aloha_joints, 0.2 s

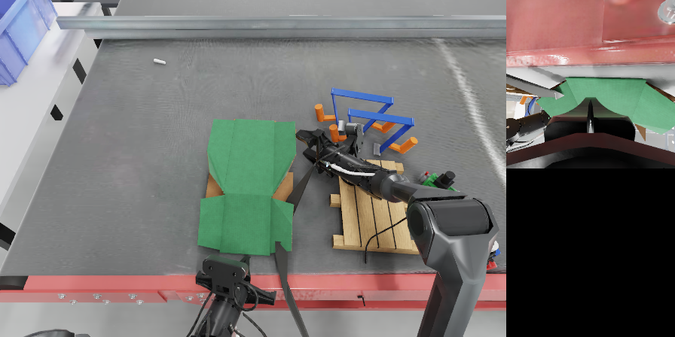R joints -3 119 -66 -55 -42 111, 532 -200 66, 79 52 -32, 14 35 93, 52. L joints -75 103 -37 -70 -49 26, 237 -14 45, 81 -36 -46, 37 92 -7, 0. Camera 0 -9 746, 57 -5 -82, -10 -99 -1
[-1.308, 1.804, -0.643, -1.213, -0.853, 0.453, 0.00, -0.049, 2.072, -1.156, -0.958, -0.727, 1.945, 0.64]

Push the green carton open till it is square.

[-1.334, 1.872, -0.657, -1.188, -0.866, 0.473, 0.00, -0.049, 2.031, -1.170, -0.978, -0.757, 1.958, 0.64]
